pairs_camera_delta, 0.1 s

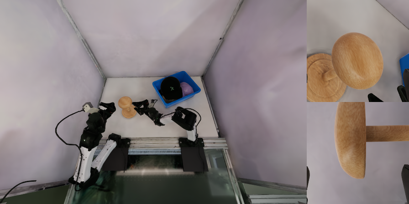R -151 32 907, -71 -59 38, 4 52 85, 85. L -310 35 744, -21 -70 68, 75 -56 -34, 88. Camera 976, -2 -51 -86

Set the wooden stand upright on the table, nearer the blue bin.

R: position x=-26 y=-7 z=+1 rotation rx=+0.0 ry=+0.0 rz=-0.1 grip=-10 | L: position x=+0 y=+0 z=+0
